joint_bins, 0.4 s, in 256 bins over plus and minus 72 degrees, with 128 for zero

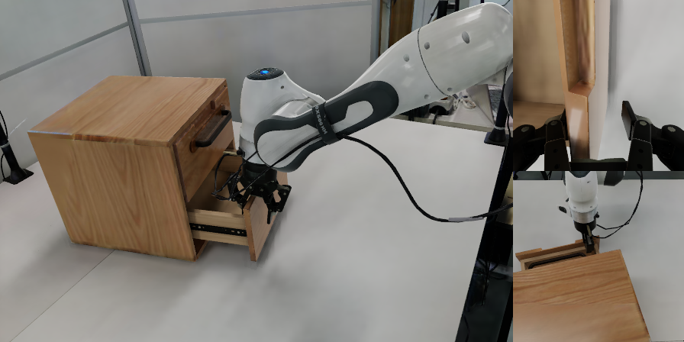R joints 10 14 -4 -107 3 129 78, 650 78 116, 13 5 -99, -95 -29 -14, 55. Camera 128 733 765, 52 -67 -53, -82 -56 -9

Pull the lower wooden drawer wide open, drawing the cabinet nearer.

129 123 128 124 126 118 130 160
